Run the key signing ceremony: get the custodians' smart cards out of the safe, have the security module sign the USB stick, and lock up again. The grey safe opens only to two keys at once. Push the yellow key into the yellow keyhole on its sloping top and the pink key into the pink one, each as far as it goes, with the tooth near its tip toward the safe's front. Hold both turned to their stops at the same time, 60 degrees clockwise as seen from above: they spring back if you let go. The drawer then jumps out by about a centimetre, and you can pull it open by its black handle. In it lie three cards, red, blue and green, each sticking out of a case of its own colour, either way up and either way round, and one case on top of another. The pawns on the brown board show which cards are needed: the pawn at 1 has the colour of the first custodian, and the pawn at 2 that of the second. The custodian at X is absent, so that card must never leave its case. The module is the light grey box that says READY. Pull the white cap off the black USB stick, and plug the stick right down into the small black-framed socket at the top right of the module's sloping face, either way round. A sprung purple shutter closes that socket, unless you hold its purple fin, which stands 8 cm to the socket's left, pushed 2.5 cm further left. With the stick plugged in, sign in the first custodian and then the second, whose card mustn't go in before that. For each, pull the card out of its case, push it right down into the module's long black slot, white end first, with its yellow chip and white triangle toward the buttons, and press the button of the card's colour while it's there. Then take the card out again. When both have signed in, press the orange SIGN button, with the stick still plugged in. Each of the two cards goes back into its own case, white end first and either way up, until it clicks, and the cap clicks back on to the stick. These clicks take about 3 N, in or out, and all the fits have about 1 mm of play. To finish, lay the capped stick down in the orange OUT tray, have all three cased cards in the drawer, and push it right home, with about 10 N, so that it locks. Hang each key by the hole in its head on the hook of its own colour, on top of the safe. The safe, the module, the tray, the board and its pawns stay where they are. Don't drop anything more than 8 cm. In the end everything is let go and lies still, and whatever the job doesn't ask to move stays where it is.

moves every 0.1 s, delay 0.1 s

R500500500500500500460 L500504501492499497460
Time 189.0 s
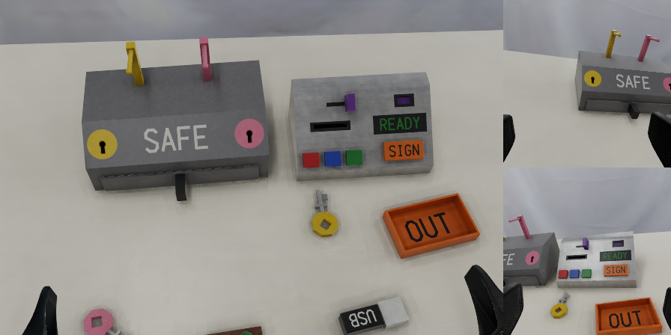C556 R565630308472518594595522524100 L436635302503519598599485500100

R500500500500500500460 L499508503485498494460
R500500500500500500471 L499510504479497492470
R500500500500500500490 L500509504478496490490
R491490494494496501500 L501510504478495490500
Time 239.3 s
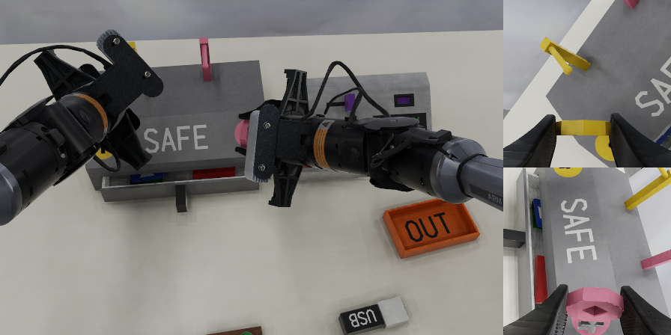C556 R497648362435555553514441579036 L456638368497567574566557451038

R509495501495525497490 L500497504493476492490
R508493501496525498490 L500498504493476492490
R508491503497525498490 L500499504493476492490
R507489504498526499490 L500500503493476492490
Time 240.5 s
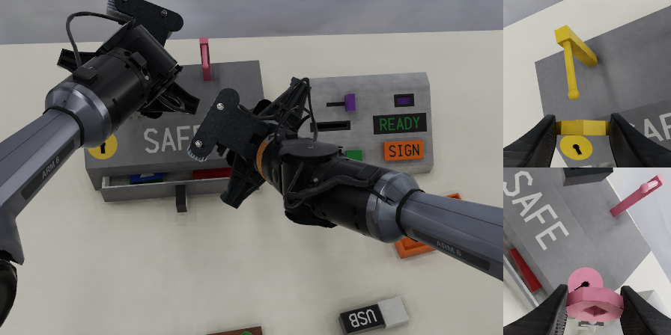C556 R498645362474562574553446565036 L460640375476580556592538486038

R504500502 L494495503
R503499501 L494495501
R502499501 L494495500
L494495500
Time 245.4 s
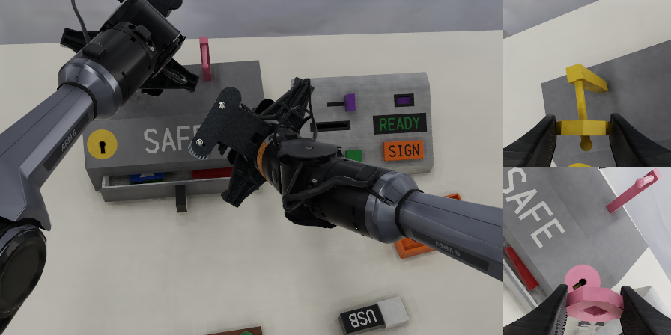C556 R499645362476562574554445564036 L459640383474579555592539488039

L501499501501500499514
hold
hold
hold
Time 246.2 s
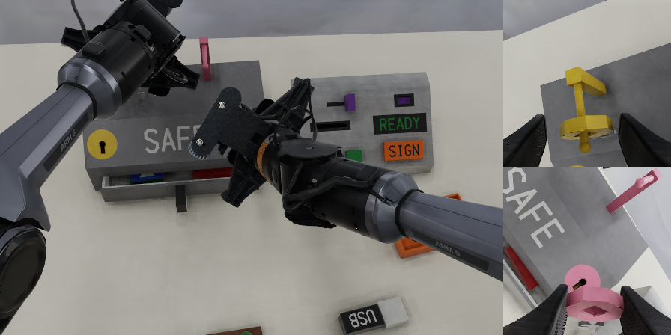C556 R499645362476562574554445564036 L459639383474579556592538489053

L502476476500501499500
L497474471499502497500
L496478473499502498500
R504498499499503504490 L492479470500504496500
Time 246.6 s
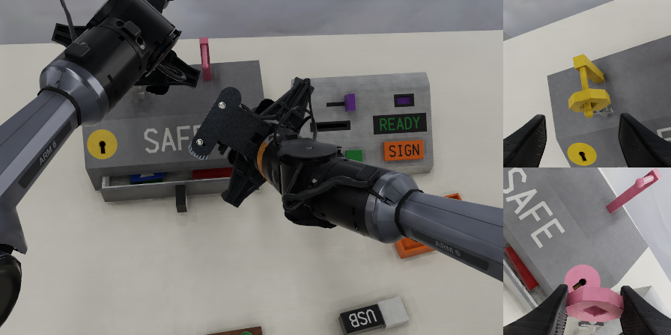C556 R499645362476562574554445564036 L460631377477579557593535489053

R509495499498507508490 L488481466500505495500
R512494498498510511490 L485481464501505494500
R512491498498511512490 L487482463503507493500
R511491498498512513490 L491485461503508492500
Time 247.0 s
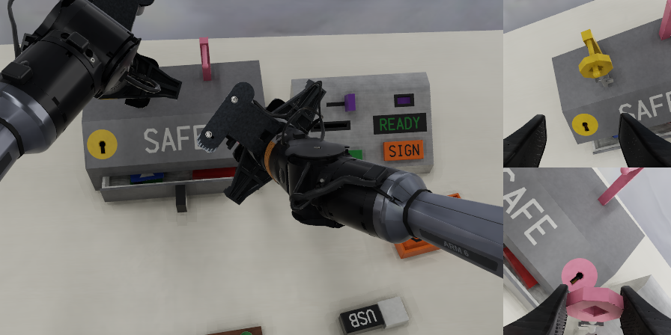C556 R502644362477562575563451560036 L457624365484580559595529486053

R510492498499511512490 L495489463503508492500
R507492501499511512490 L501495462503509492500
R504491504499511513490 L506500460503510492500
R501490505499511512490 L509503461502511493500
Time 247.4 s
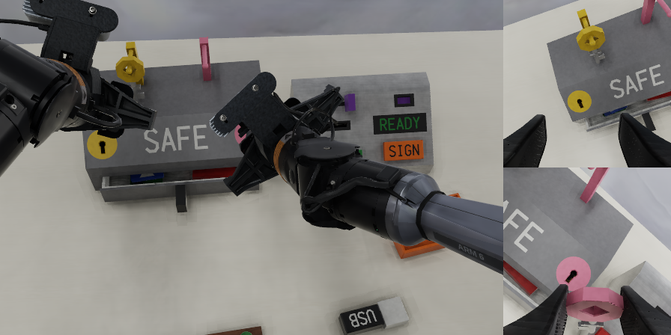C556 R504642362478561576576462553036 L455621353496578562596521480053

R493488510499511513490 L513508462501512494500
R486486515499512514490 L517513463501512494500
R483489515499511514490 L518514467501512495500
R478495515497511513490 L521517469499512496500
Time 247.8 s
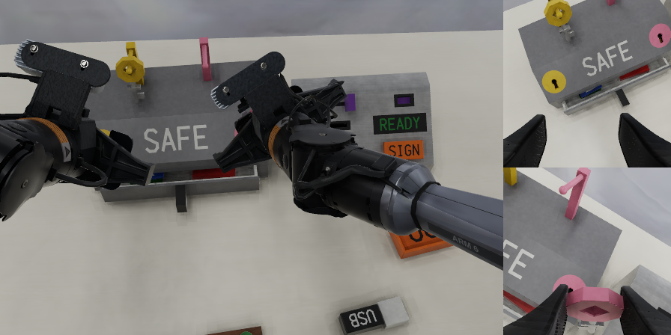C556 R503638366479559578586474543036 L459625340509578563594513470053

R472498516497510513490 L524520471498513497500
R469498517496510513490 L526522471498513497500
R469500515496509513490 L527525473497514498500
R470501513496508512490 L528526474496514498500
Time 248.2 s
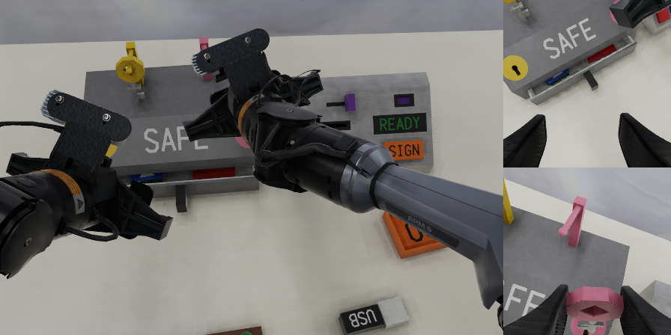C556 R495637372481558579594487532036 L466632331520579558590509458053

R472502512496507511490 L528526476496513499500
R479503513497505508490 L528527477495513500500
R485503513498502505490 L528529478494513501500
R490502513 L527529480494512501500
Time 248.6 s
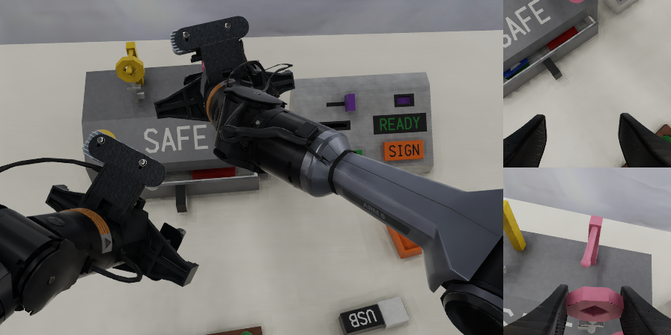C556 R488637376481559578597499524036 L475640324529581551584504446053

R494501510499500501490 L520523485495509501500
R497501506 L516520487496508502500
R498501502 L514518488496507502500
R497501501 L513517488497507502500
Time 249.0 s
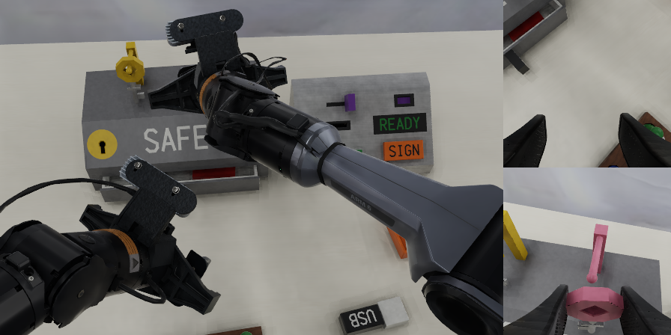C556 R486638379481560578597500523036 L481646319533584544579502439053

R497500501 L511516489497506502500
R497500501 L509514490497505502500
R498500500 L507512491497504502500
L507511492498504502500
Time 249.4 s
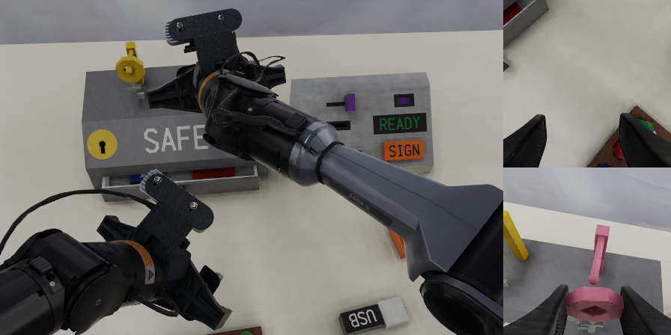C556 R486638379481560578597500524036 L484650317534585540576500435053

L506511492498504501500
L506511492498504501500
L506510493498504501500
L505508494499504502500
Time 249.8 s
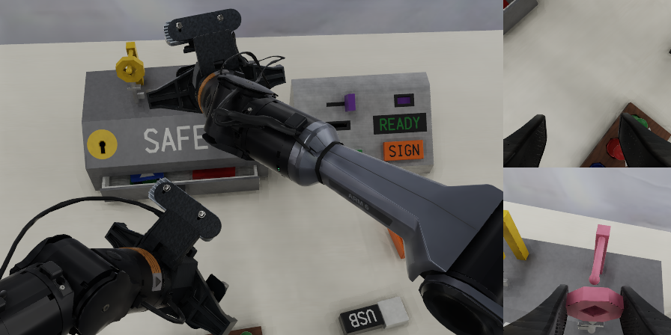C556 R486638379481560578597500524036 L486652315534586538575499434053

L503506496499503502500
L501505497
L501504498
L501504498
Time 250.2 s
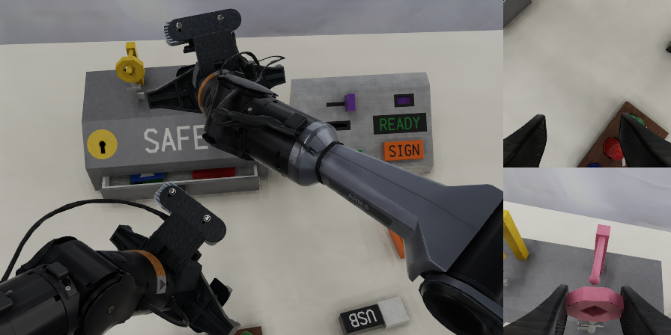C556 R486638379481560578597500524036 L487653314535586537574499433053

L500504498
L500503498
L500502498
L500501498
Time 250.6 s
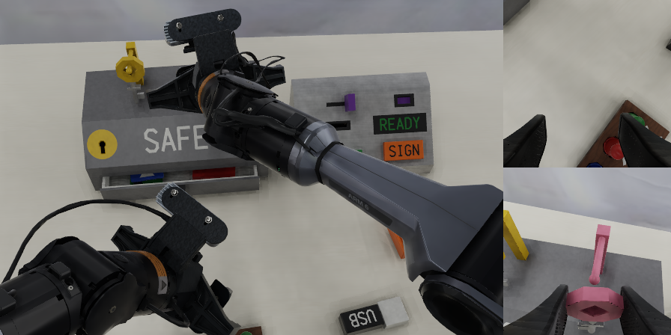C556 R486638379481560578597500524036 L487654314534586537573500432053

hold
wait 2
R499500503
R498500505
R499501506
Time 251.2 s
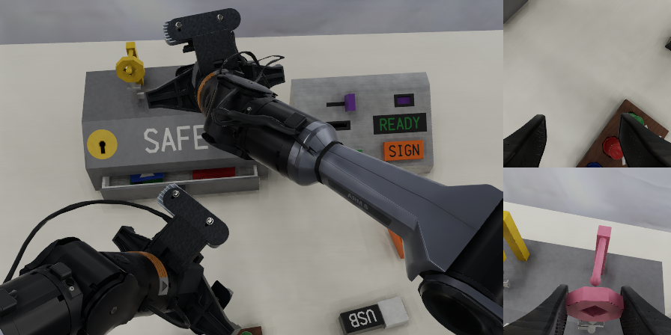C556 R485638380480560578597501524036 L487654314534587536573500432053

R501501506
R502501505
R503501503
R503501502
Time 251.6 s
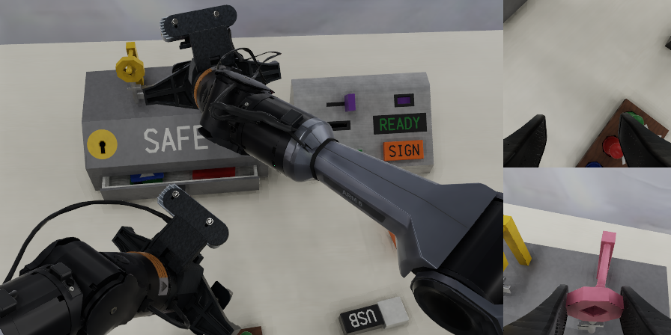C556 R484638381480560578597501525036 L487654314534587536573500432053

R503501501
R503501501
R502501501
hold
hold
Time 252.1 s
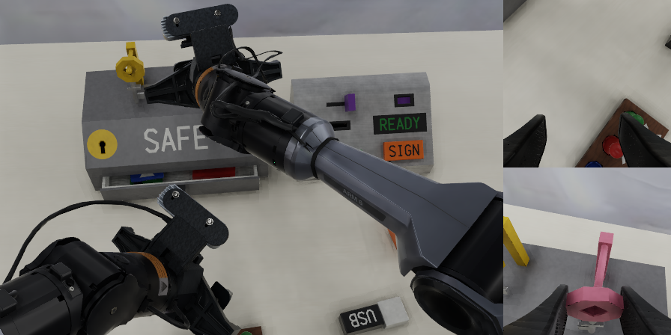C556 R485638381480560578597501524036 L487654314534587536573500432053

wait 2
R500500502
R500500503
R500500504
R499499504
R499499504
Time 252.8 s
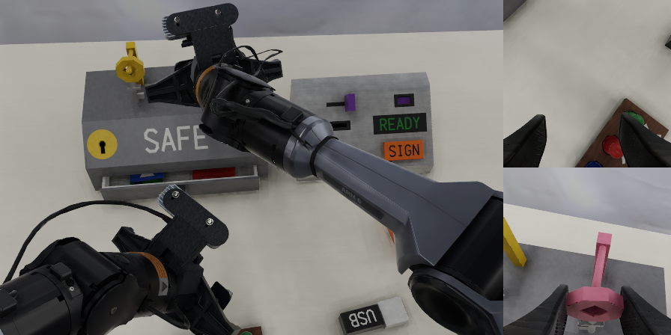C556 R485639382481560577597500524036 L487654314534587536573500432053

R499499504
R498500506
R498500507
R498501508
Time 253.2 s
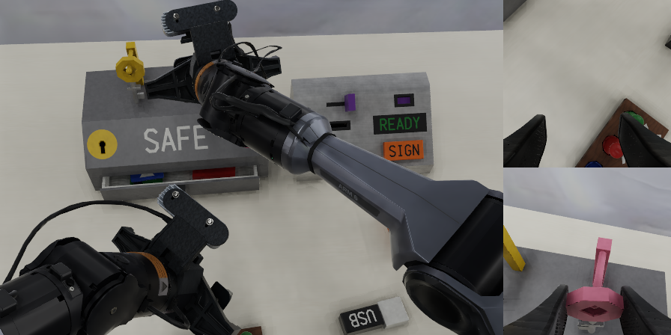C556 R484639384481560578597500524036 L487654314534587536573500432053

R499502508
R499502507
R500501504
hold
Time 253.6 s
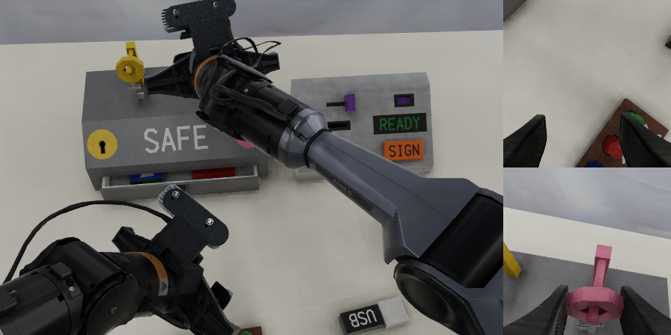C556 R484640386481560577597500524036 L487654314534587536573500432053

hold
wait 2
R499499501500500500515
R499499501500500500515
R499499500500500500513
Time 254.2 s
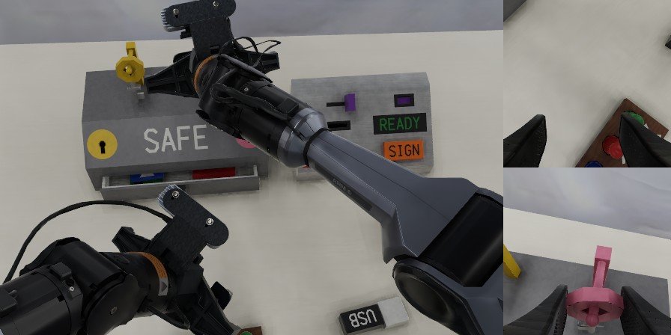C556 R484640387481560577597500524042 L487654314534587536573500432053

hold
hold
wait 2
R501493488
R502485477
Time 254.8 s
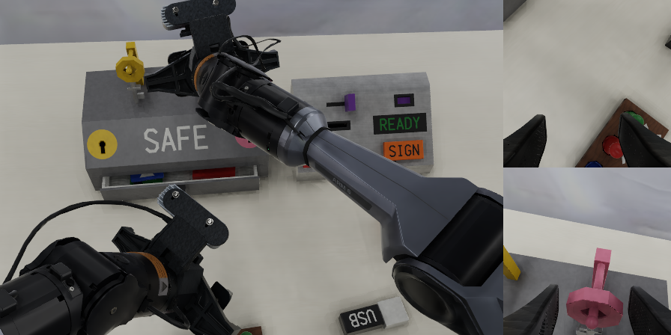C556 R484640387481560577597500524049 L487654314534587536573500432053

R508482475 L515504499499504502500
R512478479501500502500 L529508498498508504500
R512481485 L535508499498510504500
R522483491502499504500 L538507500498510504500
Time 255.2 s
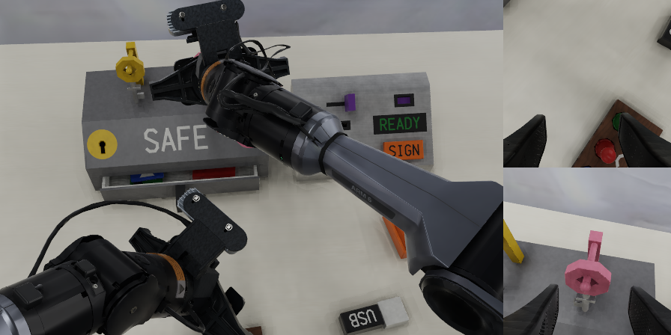C556 R488636380482562576597500523049 L492656313534588532568501427053

R532484494502499505500 L540507500498510505500
R536484497502499505500 L538507500498510505500
R538483499503500505500 L539508499498511505500
R538484498503499505500 L540508499498511505500
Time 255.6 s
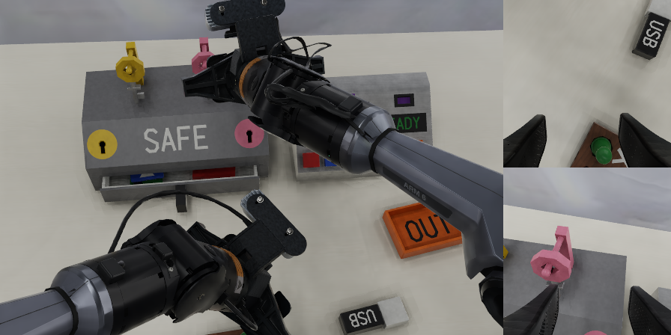C556 R498632378480561576597503522049 L505659313532591525560501420053

R536486497503498505500 L538508498498511505500
R537485497502498505500 L539508498498511505500
R537485497502498506500 L540508498498511505500
R535486496502498506500 L538508498498511505500
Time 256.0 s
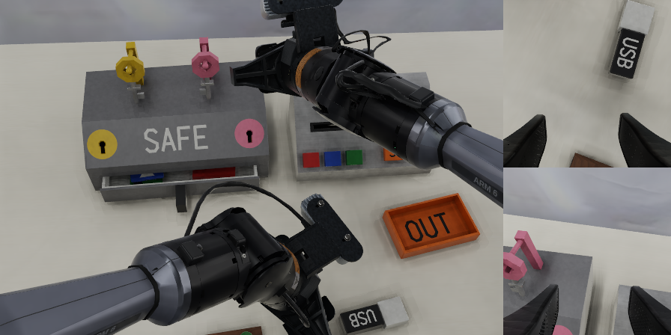C556 R512629379478560577597507522049 L517663313529594519549502413053

R536486496502499506500 L538508498497511505500
R536486496502499505500 L538508498497511505500
R534486497502499505500 L536507497497510505500
R522489497502498504500 L526504497498507503500
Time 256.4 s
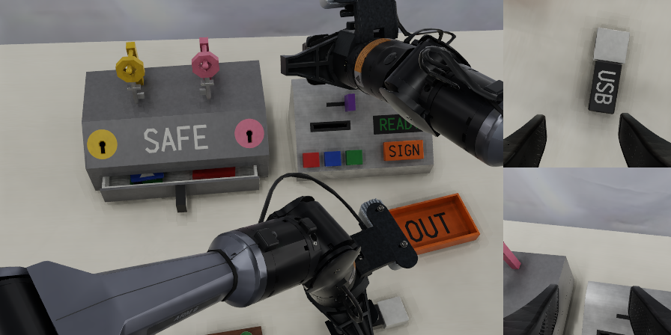C556 R525626379476559577597512521049 L529666313525596513538502407053

R518490498503498504500 L521503497498506502500
R516491498503498503500 L519503498498505502500
R517490498503499503500 L519503498498505502500
R515490498503500503500 L517502498498505502500
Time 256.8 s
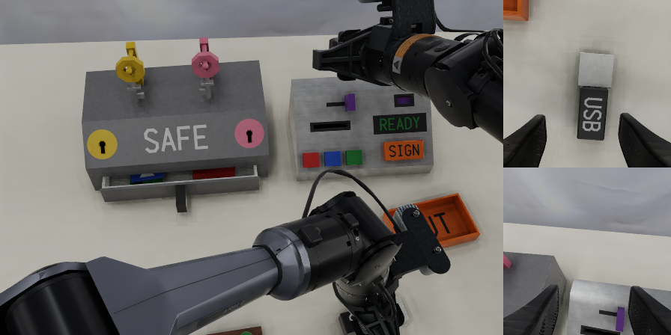C556 R532624378473558577596515522049 L536668313522597509531502405053

R512491498503500503500 L514501498498504501500
R509492499503500502500 L512500499499503501500
R509492499503500502500 L511500499499503500500
R509492499503500502500 L511500499
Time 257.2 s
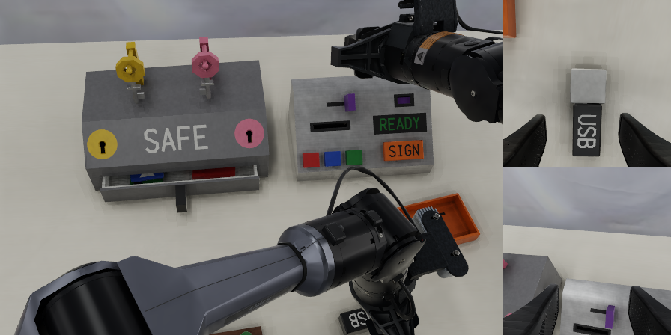C556 R536623378472558577596517522049 L540669312520598507527501404053

R509492499503500502500 L511500499499503500500
R508492500503500502500 L510500498
R505493500 L507499498
R503494500 L504498499
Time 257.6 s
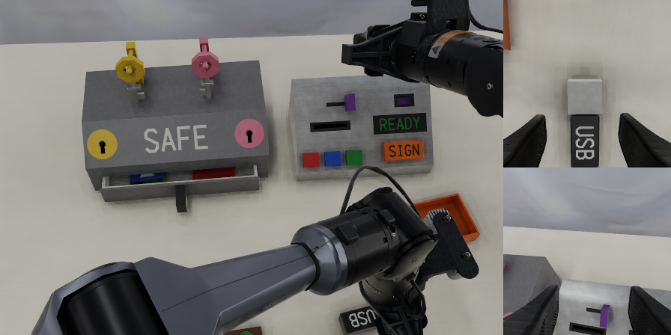C556 R538622378471557576596518523049 L543670312520598506524501403053

R502494499 L503498499
R502494500 L503498500
R502494500 L503498500
R502494500
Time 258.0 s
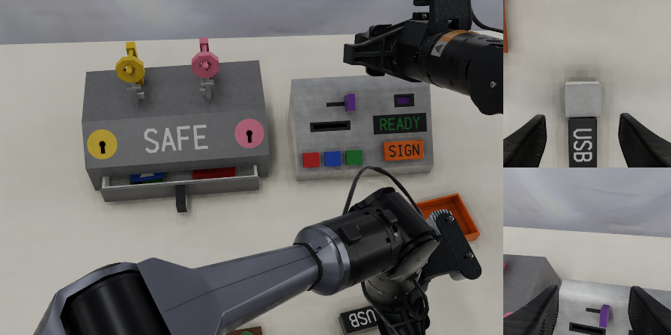C556 R539622378470557577596519523049 L543670312520598505524500403053

R501495500
R501497500
hold
hold
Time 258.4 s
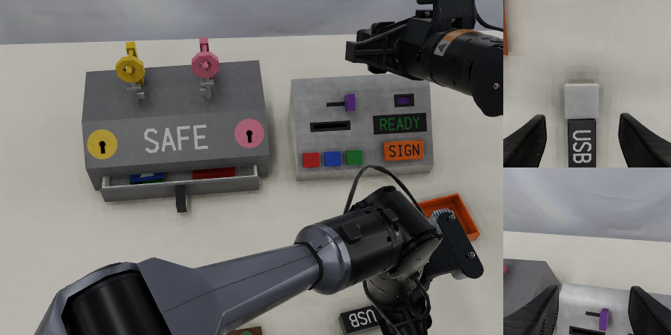C556 R539621378470555578596519523049 L544670312520598505524500403053

hold
L502509501
L504516501
L505520502
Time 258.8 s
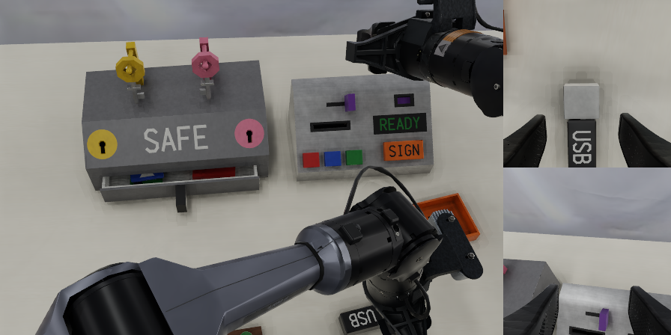C556 R539621378470555578596519523049 L544671312520598505524500403053

L506518502500500500500
L506514502
L506508501
L506506501
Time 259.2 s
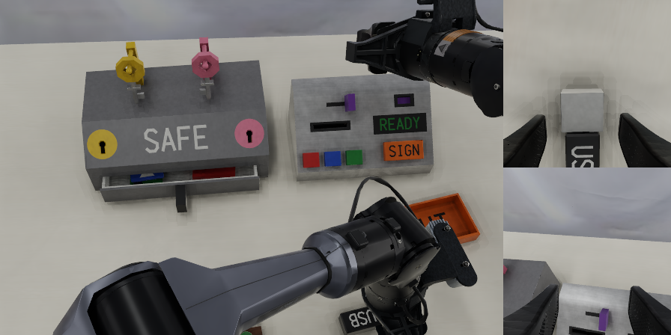C556 R539621378470555578596519523049 L544677312518598503524499403053

L506505501
L506507501
L506508501
L506508501
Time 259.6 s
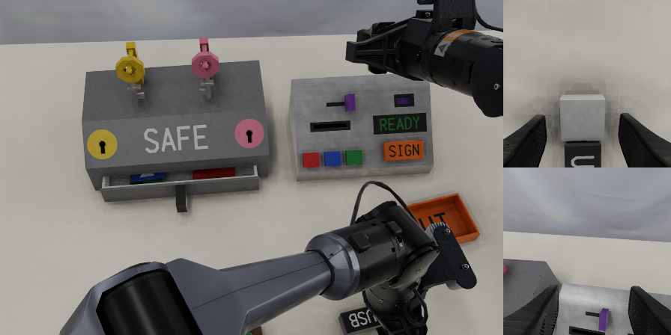C556 R539621378470555578596519523049 L545679313518598504524499403053

L505505501
L505502501
L505500501
L504499501
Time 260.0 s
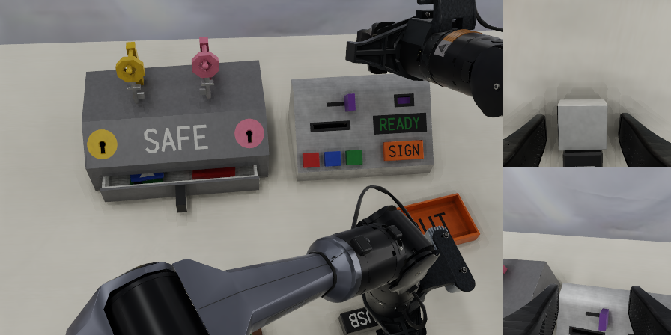C556 R539621378470555578596519523049 L545681313518598503524499403053

L504499500
L504499500
L503499500
hold
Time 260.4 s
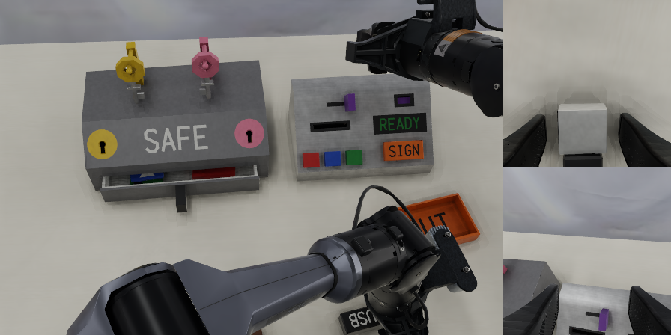C556 R539621378470555578596519523049 L546681313519598504524500403053

hold
hold
hold
R500500500500500500506 L499500500500500500460
